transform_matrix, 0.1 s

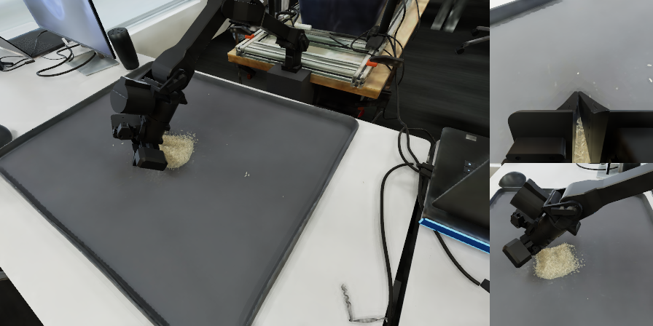R 624 -115 17, 56 -34 -76, -52 -85 0, 0. Camera 791 367 457, -51 -42 -75, -56 82 -7
matrix: 0.646 -0.524 0.555 0.624 -0.400 -0.852 -0.338 -0.115 0.650 -0.003 -0.760 0.017; gripper: 0.000

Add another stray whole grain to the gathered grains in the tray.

matrix: 0.651 -0.521 0.552 0.621 -0.401 -0.853 -0.333 -0.113 0.645 -0.004 -0.764 0.019
